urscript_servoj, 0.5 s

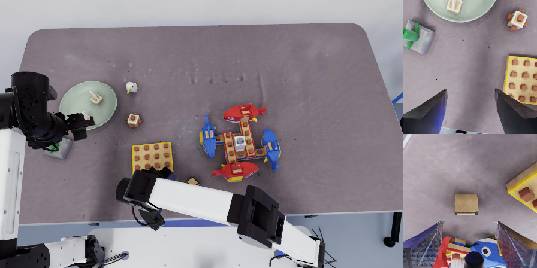R joints 73 131 111 -85 27 -57, 190 50 70, 36 -33 -87, 71 70 3, 55. L joints 5 81 91 -84 0 -7, 277 325 233, 24 2 -97, 22 -98 4, 49. Camera 2 5 866, 41 -1 -91, 0 -100 1
servoj([1.2658, 2.2886, 1.9458, -1.4753, 0.4762, -0.9983]) # right
rq_move(94) # right
servoj([0.0789, 1.4169, 1.5816, -1.4666, 0.0024, -0.1307]) # left
rq_move(112) # left

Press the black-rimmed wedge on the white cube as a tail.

servoj([1.2699, 2.2983, 1.9403, -1.4862, 0.4795, -0.9952]) # right
rq_move(95) # right
servoj([0.0808, 1.4094, 1.5802, -1.4582, 0.0059, -0.1251]) # left
rq_move(110) # left
